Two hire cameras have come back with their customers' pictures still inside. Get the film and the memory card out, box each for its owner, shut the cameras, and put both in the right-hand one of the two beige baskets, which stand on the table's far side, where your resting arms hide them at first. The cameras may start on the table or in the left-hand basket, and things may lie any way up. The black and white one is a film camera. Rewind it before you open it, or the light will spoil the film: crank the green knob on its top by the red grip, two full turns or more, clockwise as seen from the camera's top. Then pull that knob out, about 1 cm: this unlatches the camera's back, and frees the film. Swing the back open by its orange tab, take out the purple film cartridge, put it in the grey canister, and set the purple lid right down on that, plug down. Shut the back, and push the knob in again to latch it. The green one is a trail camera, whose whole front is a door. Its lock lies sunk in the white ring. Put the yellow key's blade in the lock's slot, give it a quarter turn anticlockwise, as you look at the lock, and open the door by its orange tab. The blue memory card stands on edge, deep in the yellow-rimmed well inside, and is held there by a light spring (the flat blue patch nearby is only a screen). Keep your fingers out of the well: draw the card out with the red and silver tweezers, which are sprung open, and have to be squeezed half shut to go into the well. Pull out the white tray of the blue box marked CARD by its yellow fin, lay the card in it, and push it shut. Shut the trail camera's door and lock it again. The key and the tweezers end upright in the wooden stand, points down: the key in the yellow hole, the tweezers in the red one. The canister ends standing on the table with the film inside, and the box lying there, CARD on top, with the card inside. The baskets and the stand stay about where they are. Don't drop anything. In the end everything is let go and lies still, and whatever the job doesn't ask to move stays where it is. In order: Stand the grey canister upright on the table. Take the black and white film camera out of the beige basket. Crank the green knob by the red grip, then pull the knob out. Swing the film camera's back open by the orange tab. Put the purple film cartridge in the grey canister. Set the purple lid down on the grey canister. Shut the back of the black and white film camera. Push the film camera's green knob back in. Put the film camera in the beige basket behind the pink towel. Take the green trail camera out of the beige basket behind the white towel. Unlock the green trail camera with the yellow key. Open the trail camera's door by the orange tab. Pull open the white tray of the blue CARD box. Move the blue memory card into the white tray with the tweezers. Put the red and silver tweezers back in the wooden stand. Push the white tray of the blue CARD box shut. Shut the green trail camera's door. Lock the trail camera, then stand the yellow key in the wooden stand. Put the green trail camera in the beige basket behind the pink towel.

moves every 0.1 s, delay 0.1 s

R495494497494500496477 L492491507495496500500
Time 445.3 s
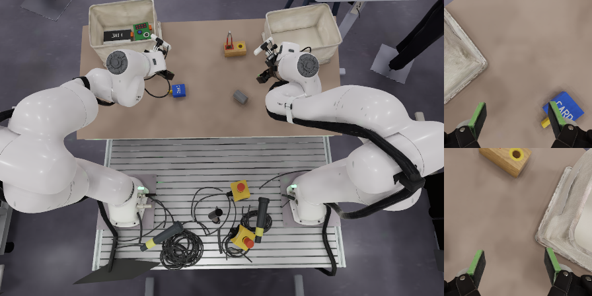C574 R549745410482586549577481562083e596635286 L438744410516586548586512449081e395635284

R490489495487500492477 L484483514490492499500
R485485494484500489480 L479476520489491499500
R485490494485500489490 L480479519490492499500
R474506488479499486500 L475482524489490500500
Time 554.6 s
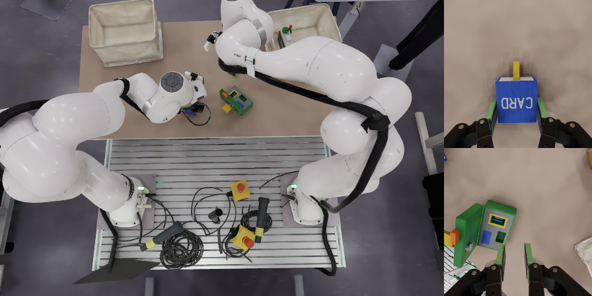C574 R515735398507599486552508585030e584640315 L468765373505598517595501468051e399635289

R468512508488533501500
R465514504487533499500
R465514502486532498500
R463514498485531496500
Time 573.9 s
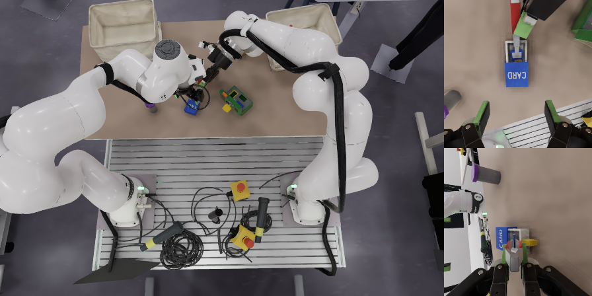C574 R477756395435548441519585549018e577662346 L467739372502600506594500467074e391635280

R500501500501500500514
hold
hold
R500500499500500500494
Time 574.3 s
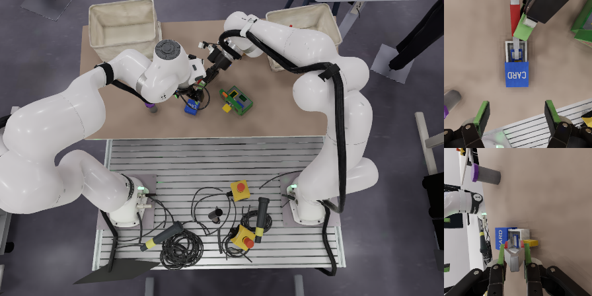C574 R477756395435548441519585549029e577662346 L467739372502600506594500467074e391635280

R500500499500500500488
R500500500500500500492
hold
hold
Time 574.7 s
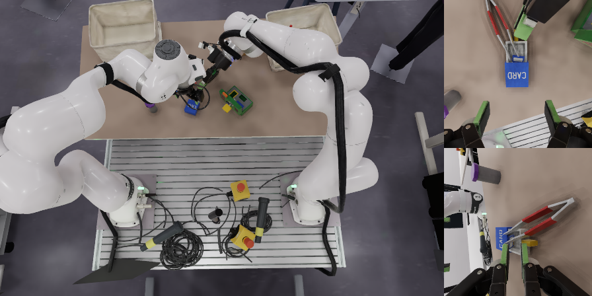C574 R477756394435548441519585549020e577662346 L467739372502600506594500467074e391635280

hold
hold
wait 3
R499497499504500498500
R499494499508500497500
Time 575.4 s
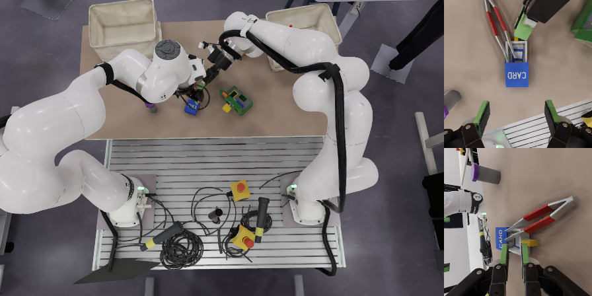C574 R477756395435549442519584550021e577661345 L467739372502600506594500467074e391635280

R499491497510500495500
R501492496509500496500
R501493497510500495500
R501492496512500495500
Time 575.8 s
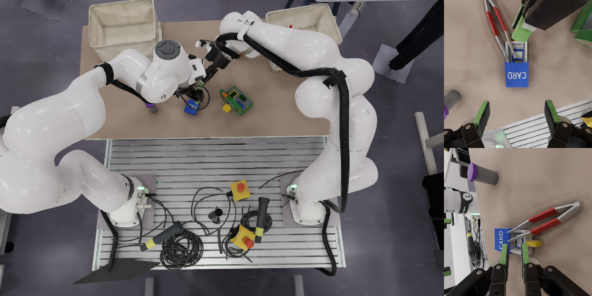C574 R476753394438559449523576561021e577655338 L467739372502600506594500467074e391635280

R499487494515500493500
R499485492517500493500
R501482497514501494500
R504479502510501495500
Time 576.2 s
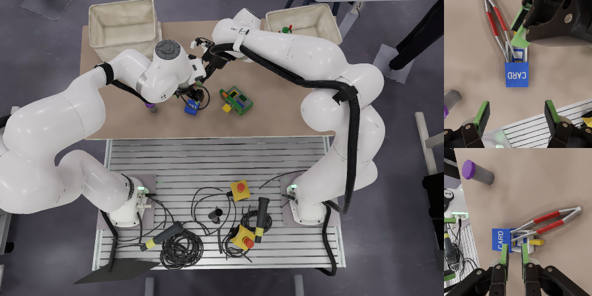C574 R475747393443574464527559576021e577648328 L467739372502600506594500467074e391635280

R505488504504500498480
R503497502500500499480
R501504499499500500483
R500501500500500500493
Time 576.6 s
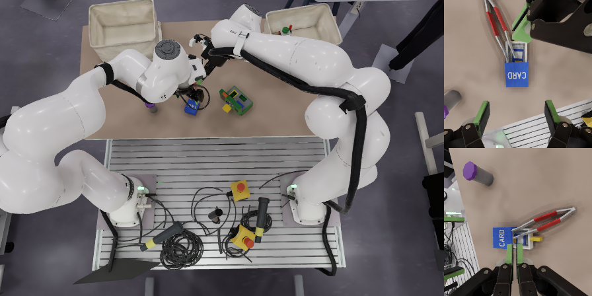C574 R476743393445577469529553579004e578645323 L467739372502600506594500467074e391635280

hold
hold
hold
hold
R513496499499501500500 L490504497493498498467
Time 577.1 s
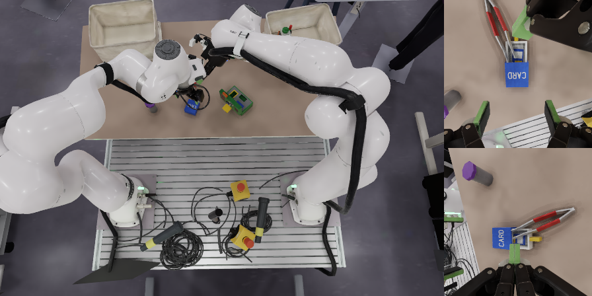C574 R476743394445577469529553580000e578645323 L467739372502600506594500467074e391635280

R525492499498502499500 L480508495486495497467
R534488498497503499500 L476510503481495496470
R532488498498503499500 L484510511481495496480
R517495498 L493513532474493496490
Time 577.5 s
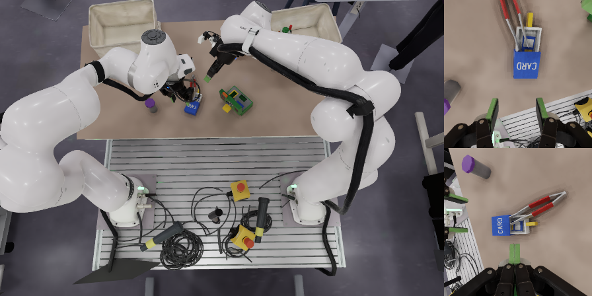C574 R486739394445577469533555577000e581643320 L459742371508599487596489475047e393636286

R505499498 L495516549469492495500
R497501498 L505517563469494496500
L515515560474495498500
L515504534485498500500
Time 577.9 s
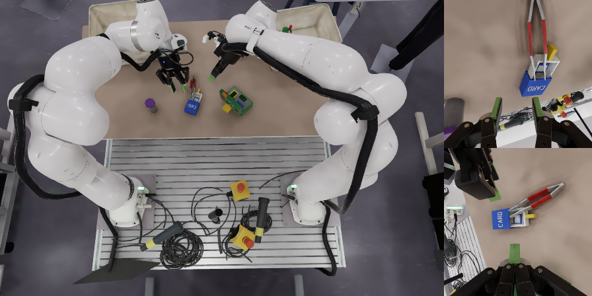C574 R489739393445577469534555577000e582641318 L457750390519585451596474493041e408642316

L511503529489498500500
L512504530488497499500
L517511539485498499500
L517515538486499500500
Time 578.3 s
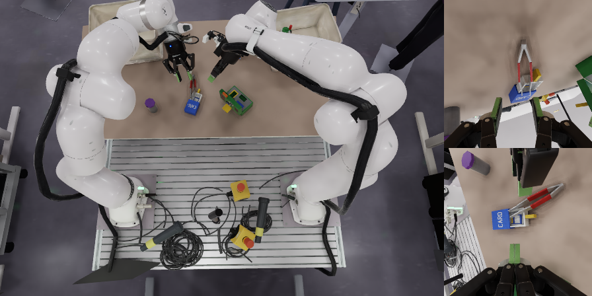C574 R489739393445577469534555577000e582641318 L462752404523574437596472502041e416657337

L511502519494499501500
L503494506
L499496497
L499501498
